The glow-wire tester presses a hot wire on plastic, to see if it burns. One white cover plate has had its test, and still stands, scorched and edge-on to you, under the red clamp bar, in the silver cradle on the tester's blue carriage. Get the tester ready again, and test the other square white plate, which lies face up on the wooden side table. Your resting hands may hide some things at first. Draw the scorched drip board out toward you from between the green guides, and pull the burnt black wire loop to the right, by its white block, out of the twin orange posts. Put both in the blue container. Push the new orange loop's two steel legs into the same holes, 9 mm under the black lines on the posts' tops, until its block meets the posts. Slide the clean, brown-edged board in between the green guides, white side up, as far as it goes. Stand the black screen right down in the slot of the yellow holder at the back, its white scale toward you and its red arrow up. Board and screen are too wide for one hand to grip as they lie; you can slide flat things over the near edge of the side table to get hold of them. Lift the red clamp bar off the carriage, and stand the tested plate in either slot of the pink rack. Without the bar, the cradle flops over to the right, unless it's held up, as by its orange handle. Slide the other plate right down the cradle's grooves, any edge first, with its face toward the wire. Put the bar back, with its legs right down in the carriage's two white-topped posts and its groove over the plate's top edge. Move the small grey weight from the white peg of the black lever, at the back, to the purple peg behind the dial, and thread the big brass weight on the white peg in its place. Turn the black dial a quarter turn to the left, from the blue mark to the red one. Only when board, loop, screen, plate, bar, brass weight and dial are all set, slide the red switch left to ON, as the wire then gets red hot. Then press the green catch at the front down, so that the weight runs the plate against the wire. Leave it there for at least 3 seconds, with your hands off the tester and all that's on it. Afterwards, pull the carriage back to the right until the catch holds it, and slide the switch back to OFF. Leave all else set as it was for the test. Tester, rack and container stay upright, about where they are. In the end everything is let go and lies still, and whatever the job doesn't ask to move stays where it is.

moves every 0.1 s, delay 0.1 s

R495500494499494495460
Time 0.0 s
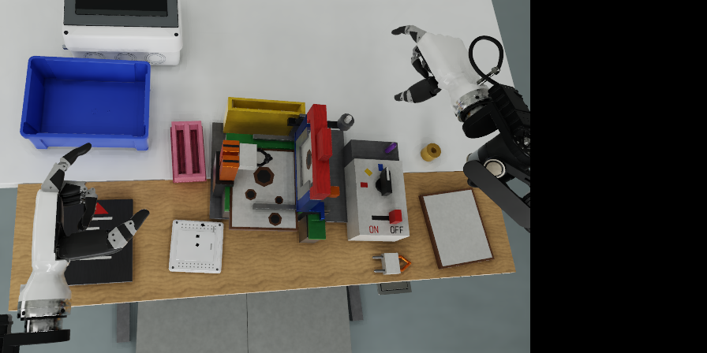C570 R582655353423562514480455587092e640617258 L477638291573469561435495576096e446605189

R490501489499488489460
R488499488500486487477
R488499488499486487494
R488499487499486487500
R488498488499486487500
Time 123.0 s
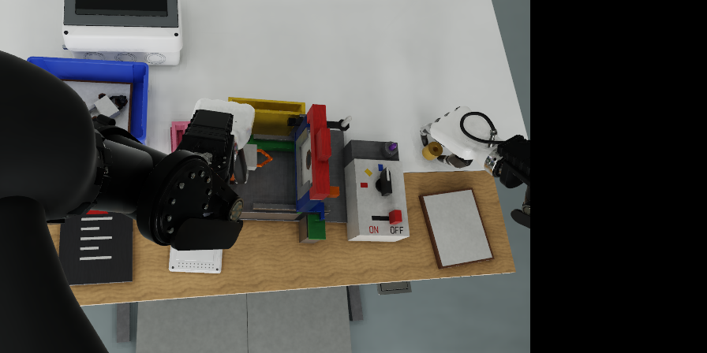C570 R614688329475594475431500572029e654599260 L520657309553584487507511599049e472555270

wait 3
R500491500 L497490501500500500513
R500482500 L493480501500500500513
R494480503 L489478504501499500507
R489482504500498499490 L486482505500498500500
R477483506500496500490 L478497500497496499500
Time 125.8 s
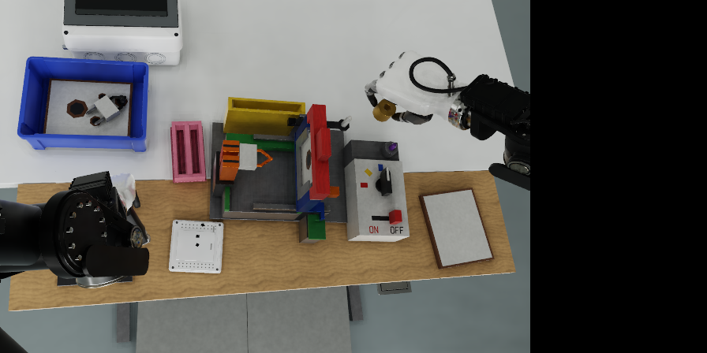C570 R575656332483594472414499551029e644587271 L482681288553583484468537587059e456567264

R487491498500497500490
R488498498500497500490
R487501497499497500490
R487501496499497500490
R490501497
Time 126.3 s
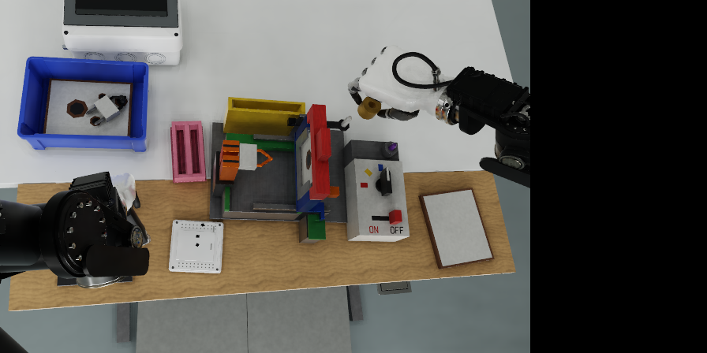C570 R567653331485594471411500545029e640586274 L482681288553583484468538587059e456567264

R492501498500498500490
R494501499
R494501499500498500490
R494501499
R494500499
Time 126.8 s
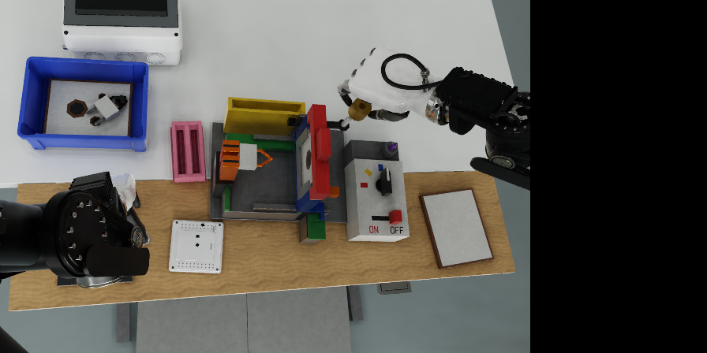C570 R564653330485594470410499543029e638587275 L482681288553583484468538587059e456567264

R495501498500499499490
R497501499
hold
hold
hold
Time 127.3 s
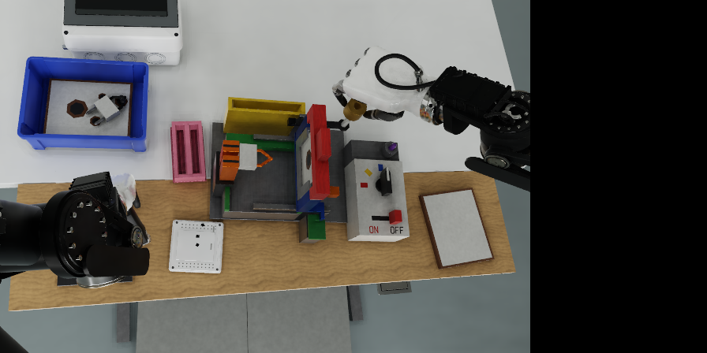C570 R562653330486594470409500542029e637587275 L482681288553583484468538587059e456567264

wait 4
R501504499
R501507499
R501509499
R501508499
R501506499
R500505499
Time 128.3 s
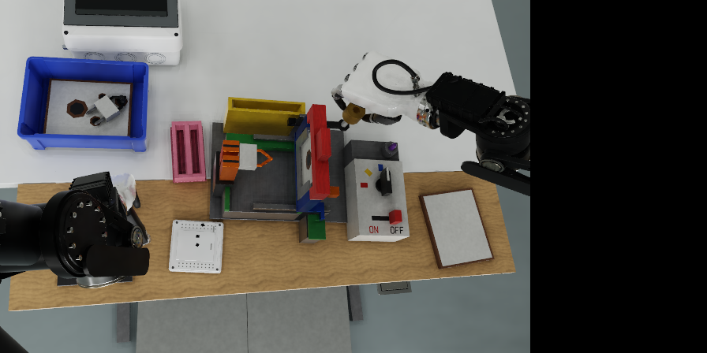C570 R563656330486594470409500542029e637588275 L482681288553583484468538587059e456567264

R500506500
R500507500
R500507499
R500505499
R500503500
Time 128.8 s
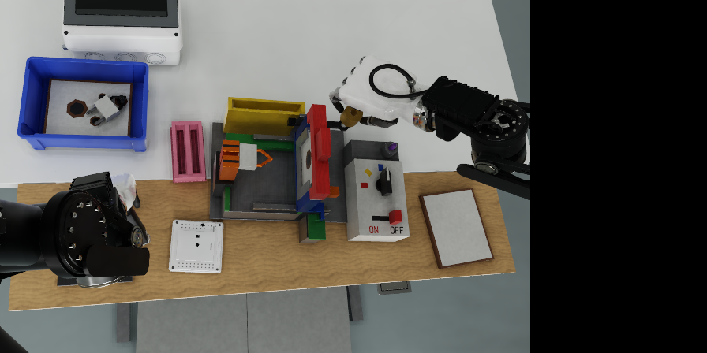C570 R563659330486594470409500542029e636589275 L482681288553583484468538587059e456567264

hold
hold
hold
R500505499
R500508499
R500508500
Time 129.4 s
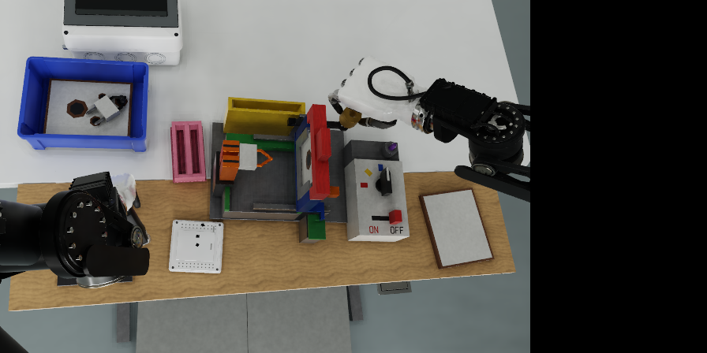C570 R562660330486594470409500542029e636590275 L482681288553583484468538587059e456567264

R500507500
R500507500
R500506499
R500506499
R500506500
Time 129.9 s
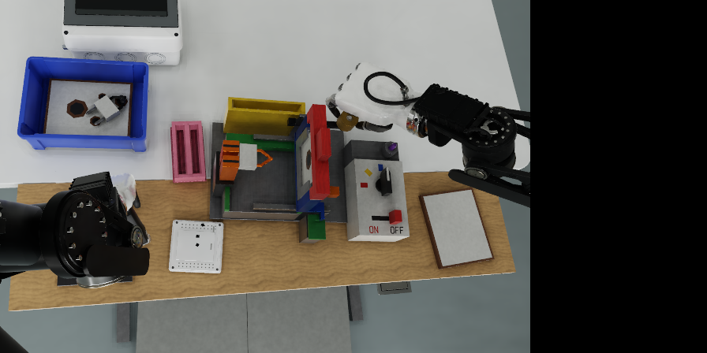C570 R562663330486594470409500542029e635592275 L482681288553583484468538587059e456567264

R500504500
hold
hold
hold
R500500499501500500524
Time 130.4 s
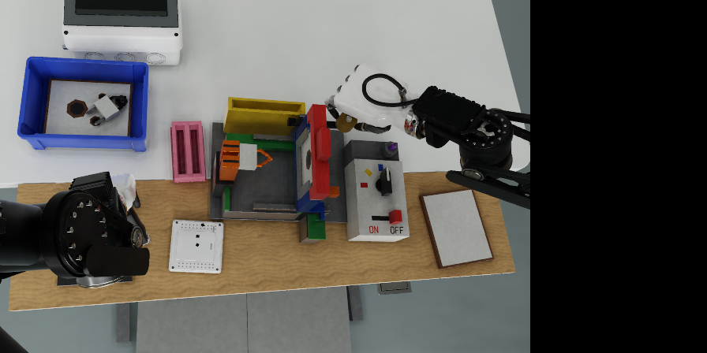C570 R562664330486594470409500542029e635592275 L482681288553583484468538587059e456567264

R500500499501500500524
R501500500500500500513
R502500500500500500505
R501500500
hold
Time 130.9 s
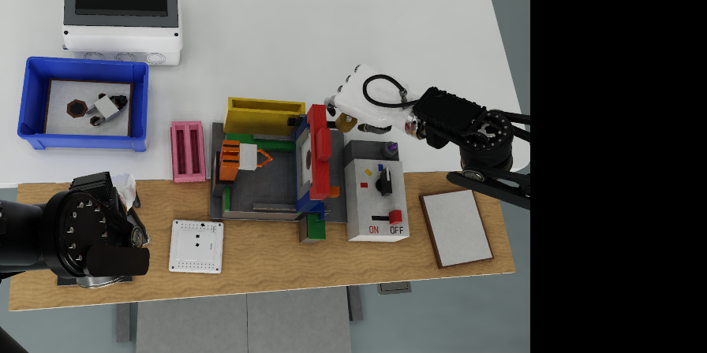C570 R563664330486594470409500542044e635592275 L482681288553583484468538587059e456567264

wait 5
R501489502
R502478504
R502472505
R503475502499499500500
R508485488495495500500
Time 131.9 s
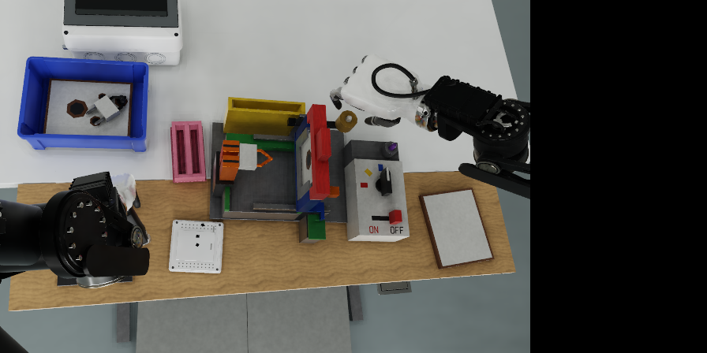C570 R563657330486594469409500541044e637588275 L482681288553583484468538587059e456567264

R513493476492491501500
R518502472490491500500
R521508474490492499500
R516507481492494499500
R518510482493494499500
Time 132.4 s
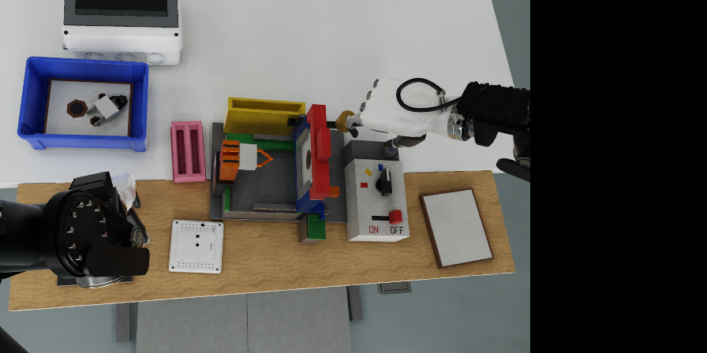C570 R569657319491589455404505528044e644584272 L482681288553583484468538587059e456567264

R520514479491493499500
R521515480491494498500
R513508489495496499500
R511505491497497500500
R512506490496497500500
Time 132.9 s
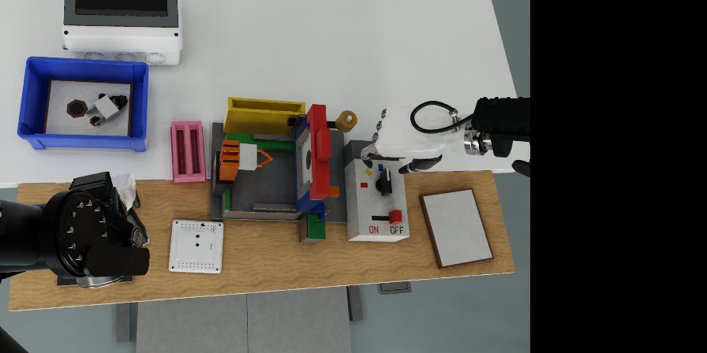C570 R577662309499582443402510516044e648583269 L482681288553583484468538587059e456567264

R512506489496497500500
R510505492497498500500
R508504494497498499500
R507503495
R506502496498499500500
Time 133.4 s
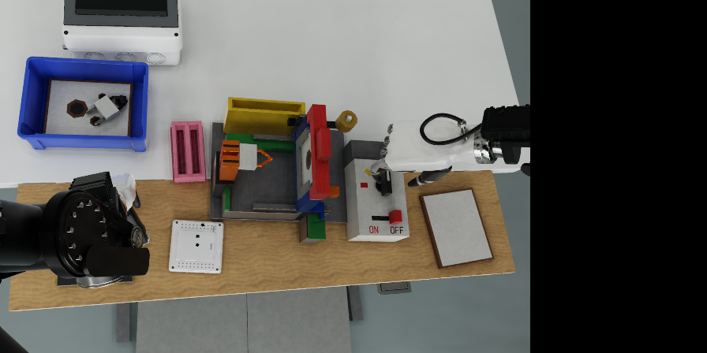C570 R582665304502578438401511510044e650583268 L482681288553583484468538587059e456567264

R505502496
R505503497499499500500
R505502496498498500500
R504501497
R502501500
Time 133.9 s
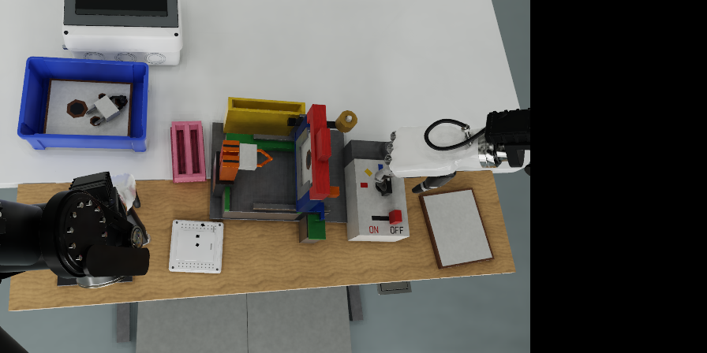C570 R584666302504576436401511507044e651583267 L482681288553583484468538587059e456567264

hold
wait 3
R500507500
R500514500
R502515499
R503512499
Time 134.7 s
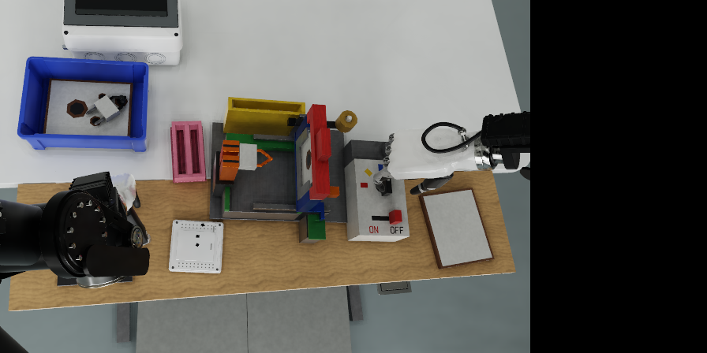C570 R585670302504577436401511507044e651584267 L482681288553583484468538587059e456567264

R505507498
R507503498
R509500498
R510500498
R507500499
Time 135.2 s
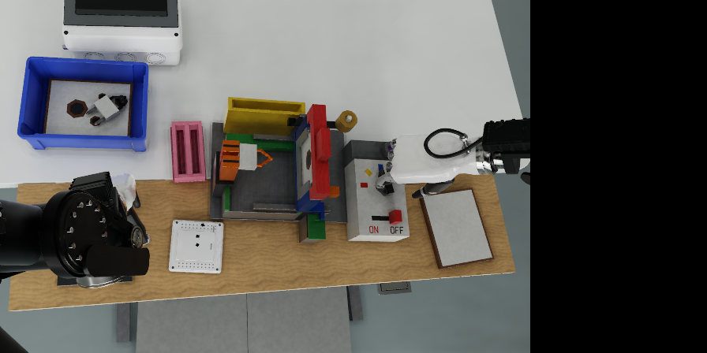C570 R588672301504576436401510507045e651585266 L482681288553583484468538587059e456567264

R506500501
R507500501
R507500502
R507501503
R507500504
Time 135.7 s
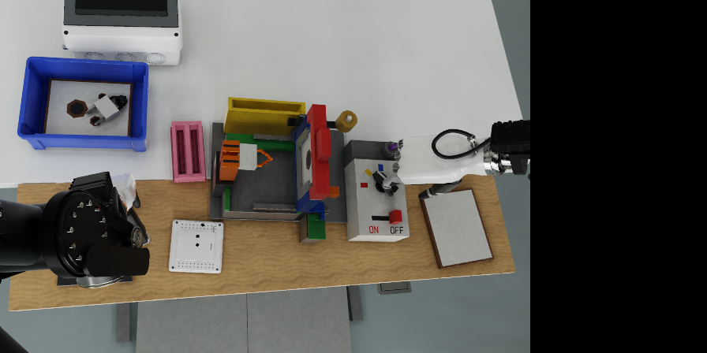C570 R590672301504576435401510506045e653585266 L482681288553583484468538587059e456567264

R507500504
R505500503
R503500502
R502500501
hold
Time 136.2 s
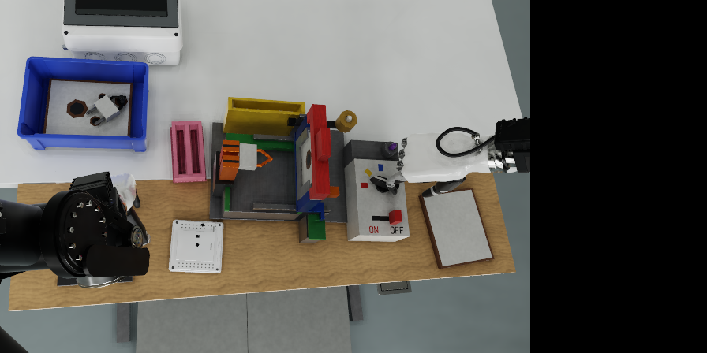C570 R592672302504576435401511507045e653585265 L482681288553583484468538587059e456567264

hold
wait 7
R501500502
R502500503
R501500502
hold
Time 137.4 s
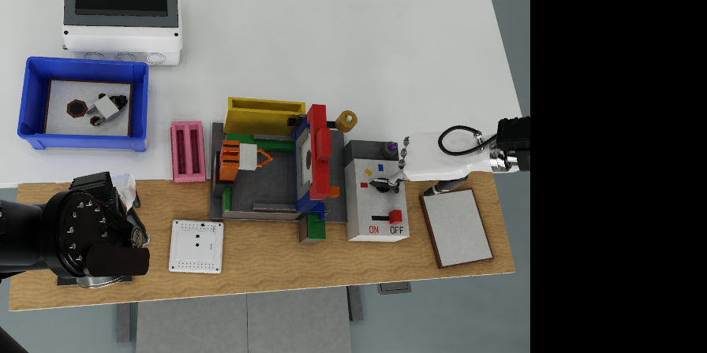C570 R593672303504576435401511507045e653585265 L482681288553583484468538587059e456567264

hold
hold
R500500502
R500500502
R500500502
R500500502
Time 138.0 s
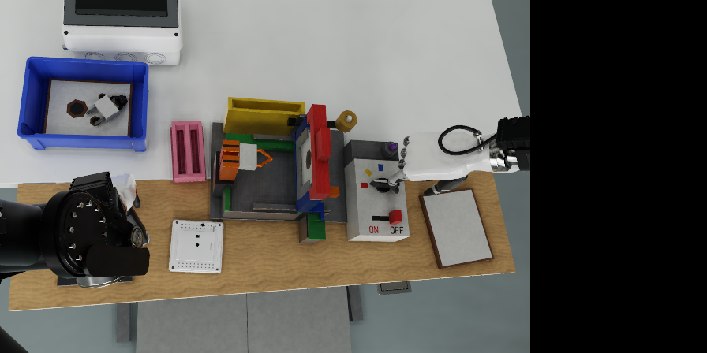C570 R593672303504576435401511507045e653585265 L482681288553583484468538587059e456567264

hold
hold
R500499502
R500499502
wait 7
R500495499501501500517 L500508500
R500490495501501500517 L500516501
R500482496500501500509 L499517499
R501477498 L498514498
R512482501500506500500 L494509499
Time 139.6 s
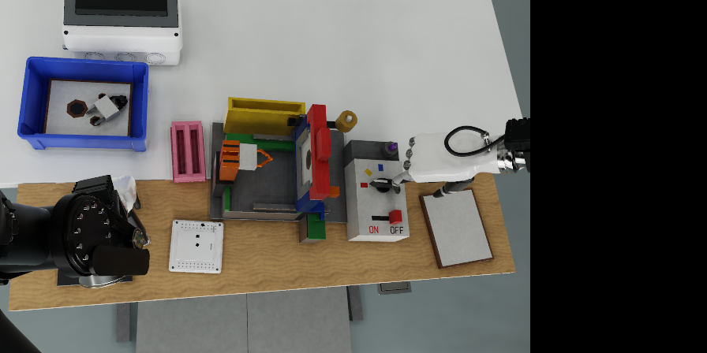C570 R594668301504576435401512508058e655582263 L481686288553583484468537587059e456571264

R523490500500512499500 L489505501
R531500501500515497500 L484502502
R533507502499516496500 L480500502
R532513503499516496500 L480500502e487500490
R531515503499515497500 L481500501e487501489
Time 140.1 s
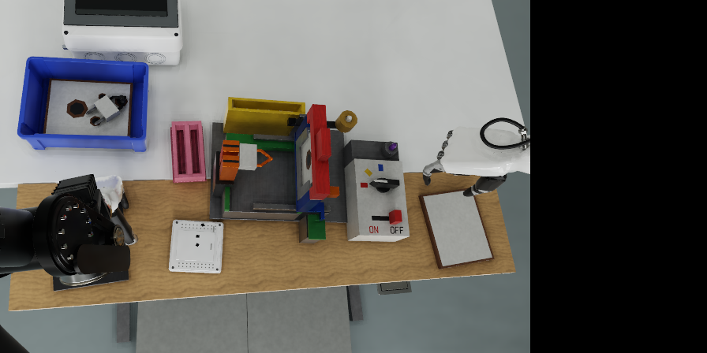C570 R606666303493577436405515528058e661579257 L476688289553583483468538587060e455572263

R520511500499510498500 L485500499
R520512501499510498500 L487500500
R525515503499513497500 L485500500
R520512502499510497500 L486500499
R519511501500510498500 L486500499
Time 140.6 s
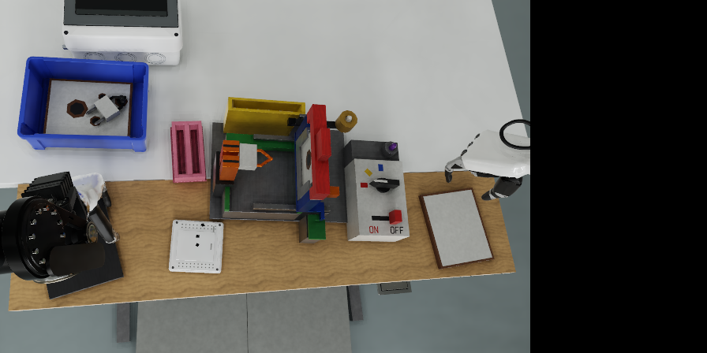C570 R620674306483577439416521551058e664580254 L468688289553583484468538587060e450572259

R525513503500514498500 L485500499
R520510501499510498500 L487500499
R515509501500508498500 L493499500
R515509502500509498500 L496498501
R514509500499508499500 L496497502
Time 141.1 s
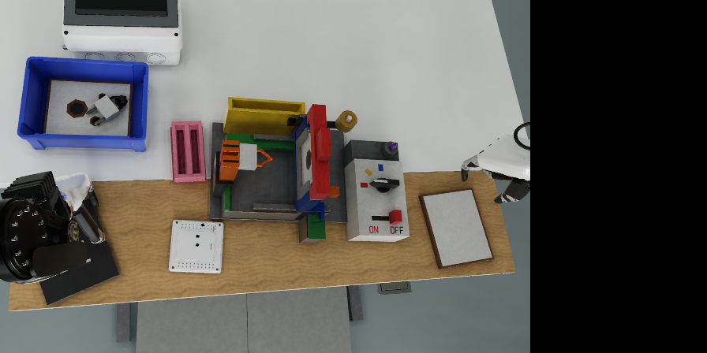C570 R631679307475579443429525565058e665582252 L464688289553583484468538587060e449571258

R510507501500506499500 L497497503
R506505501500504499500 L498498502
R500502500 L498495503
R497500499 L498493504
R497500499 L499492504
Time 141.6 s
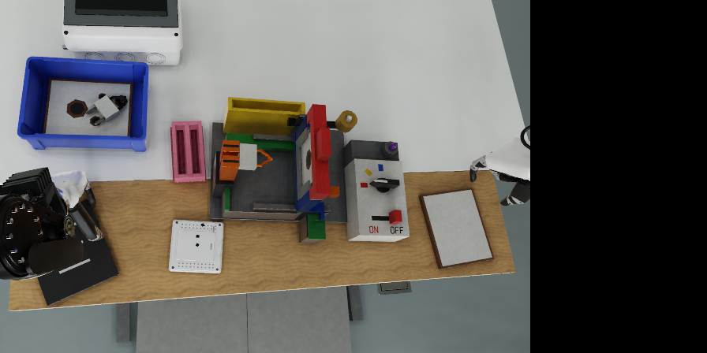C570 R636682308473579445435526571058e665583252 L463686290553583484468538587060e448570258

R497500499 L499493503
R497500500 L499494503
R497500500 L498494503
R498500499 L498494502
L499495502
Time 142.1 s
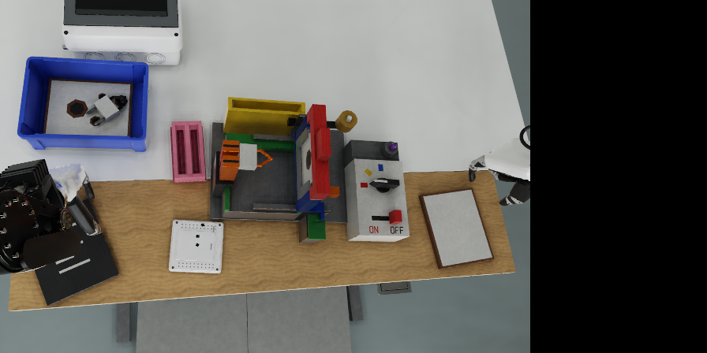C570 R635682308472579445435526571058e665583252 L463683291553583484468538587060e448568257

L499498501
hold
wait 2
L485500496501501499500
L471500491
L462501488501499499500
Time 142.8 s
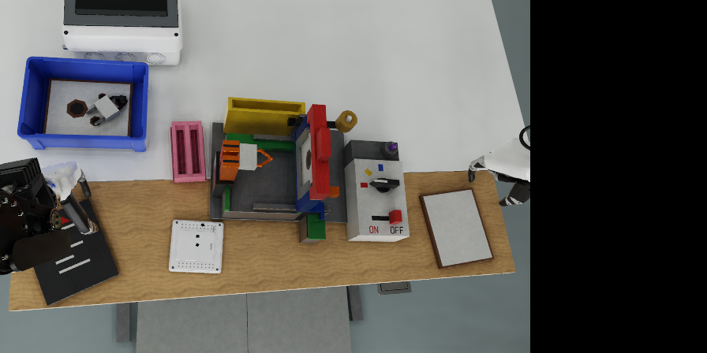C570 R635682308472579445434526571059e665583252 L460682291554583484470537588060e446567255

L463500489502500497500
L474500491
L475502490
L473504490501500499500
L471508487
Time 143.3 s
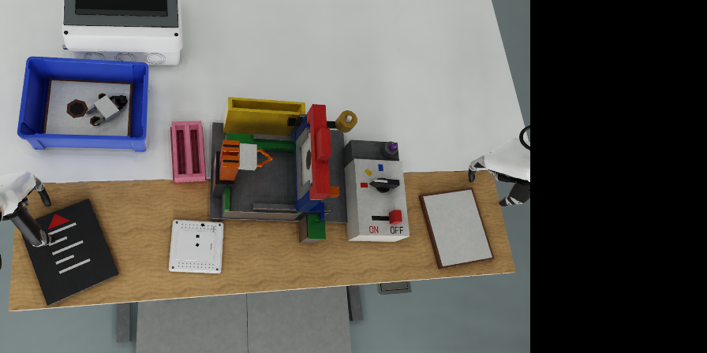C570 R635682308472579445434526571059e665583252 L445683287557581485472536589060e441568249

L476511486
L487511490
L494510494
L501507492
L503505489
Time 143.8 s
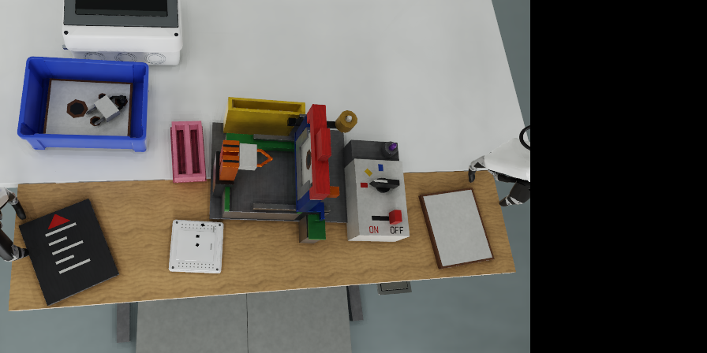C570 R635682308472579445434526571059e665583252 L437687282556581486471536589060e440572247

L503503485
L501501482
L501500481e493498488
L501500482e493498488
L500500481
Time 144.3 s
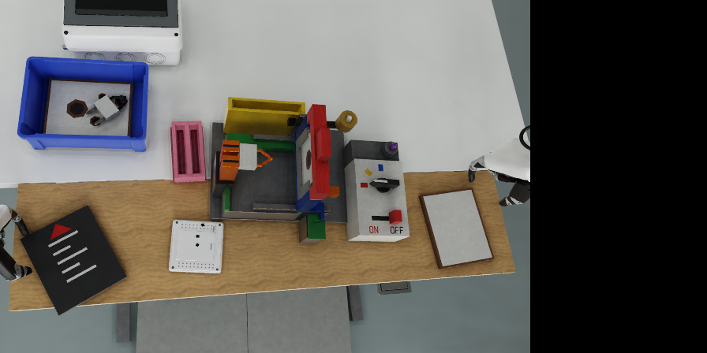C570 R635682308472579445434526571059e665583252 L439688275557581486472535589060e438572244

L501500481
L503500482
L504501482
L505501482
L505500482
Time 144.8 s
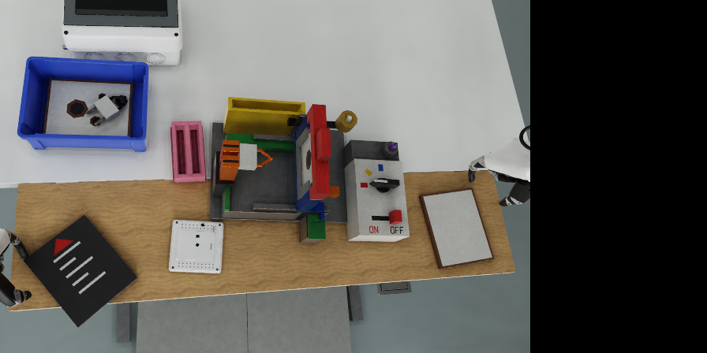C570 R635682308472579445434526571059e665583252 L440688266556581486471535589060e436571240

L505500482
L505500484
L504500489e495500490
L503500492e495500489
L501501488
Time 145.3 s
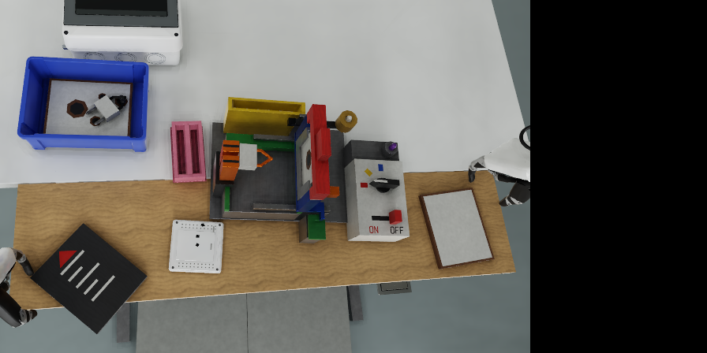C570 R635682308472579445434526571059e665583252 L443688260557581486472535589060e435570237

L503501489
L504500493
L503500494
L502500494
L502500494e496500490
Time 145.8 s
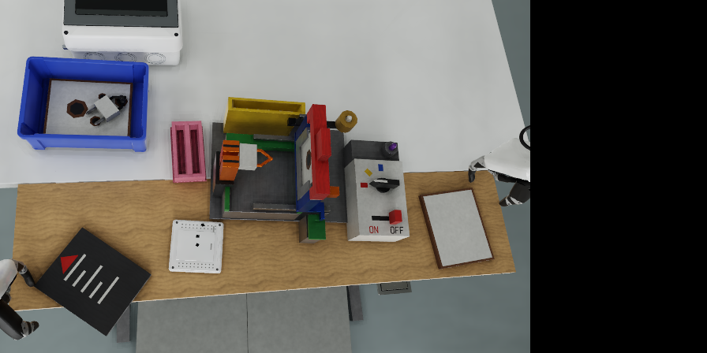C570 R635682308472579445434526571059e665583252 L444688256557581486471536589060e434570235

L503500494e496500489
L499501491
L500501496
hold
hold
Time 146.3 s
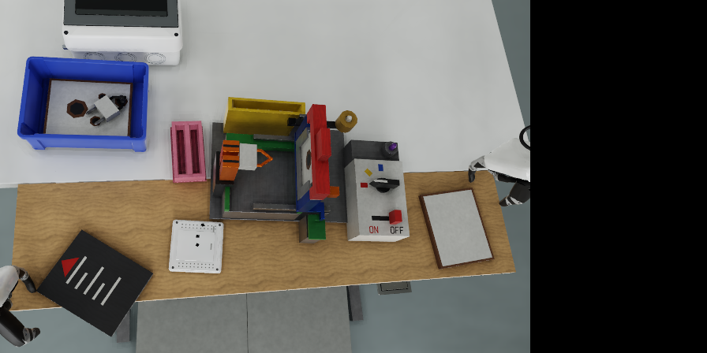C570 R635682308472579445434526571059e665583252 L444688254557581485471536589060e433570233

hold
L497494503
L494489505
L497485508
L503484508
L514489516
L522495524500500501500
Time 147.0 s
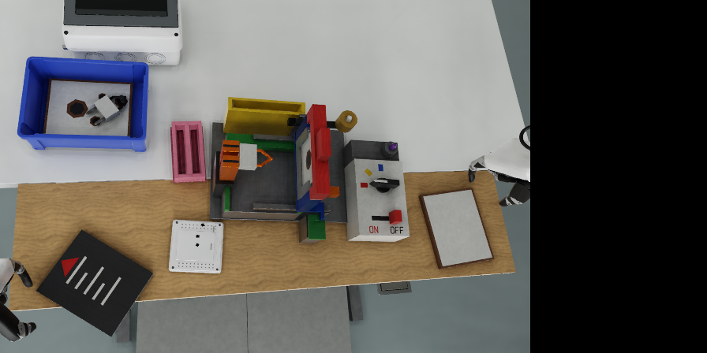C570 R635682308472579445434526571059e665583252 L445683257556581485471536588060e432566231

L519498518
L520499517e501505505
L523500520e503507508
L524502515498500500500
L526501519498501501500
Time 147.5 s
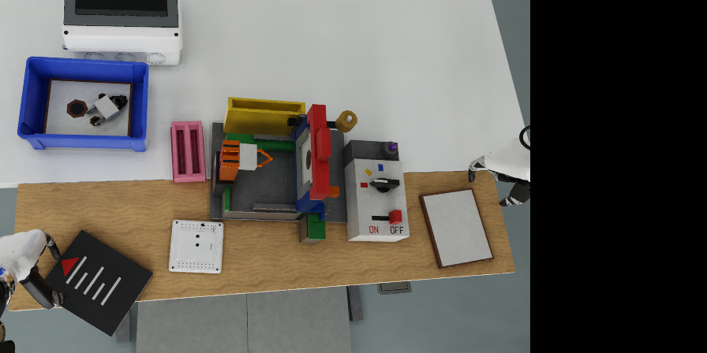C570 R635682308472579445434526571059e665583252 L455682267555582485470536588060e434567235

L529501524
L524501519
L518507512
L515512510
L511509506
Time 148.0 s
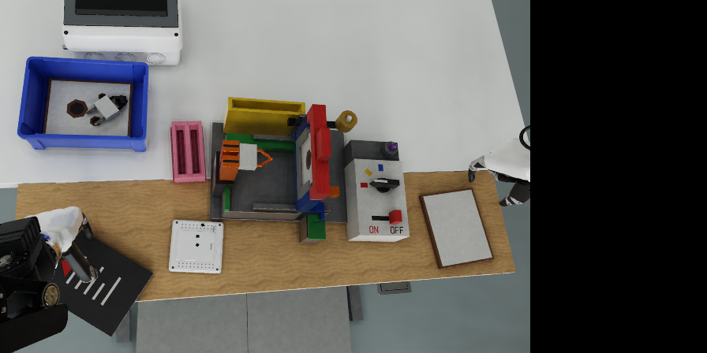C570 R635682308472579445434526571059e665583252 L465684275554582484470536588060e437571243

L506508501
L503510500
L501508495
L499504491
L497501490
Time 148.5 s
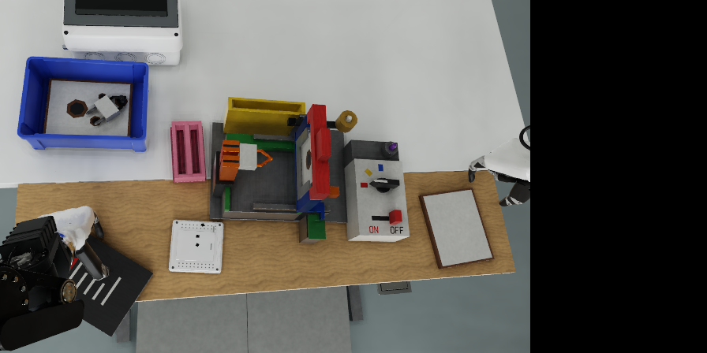C570 R635682308472579445434526571059e665583252 L467688276555582484471537588060e439575246

L497501491
L497501493
L498500495
L498500495
L498500494
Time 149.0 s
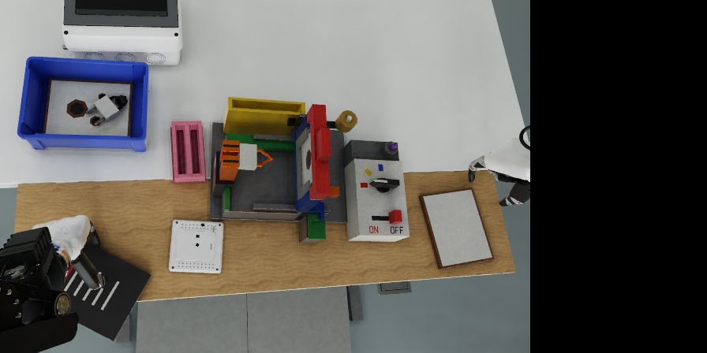C570 R635682308472579445434526571059e665583252 L466688273555582484471537588060e438574244

L498500493
L498500494
L499500496e497502494
L499500498e497502495
L498501496
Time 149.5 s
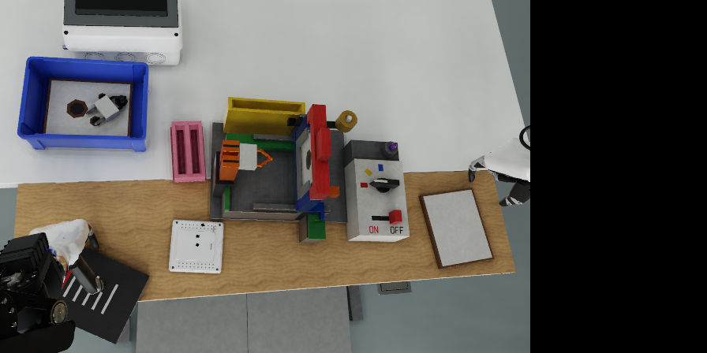C570 R635682308472579445434526571059e665583252 L466688271555582484471536589060e437574243

L499501498
hold
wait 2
L501495503
L502490507
L501485505500498499500
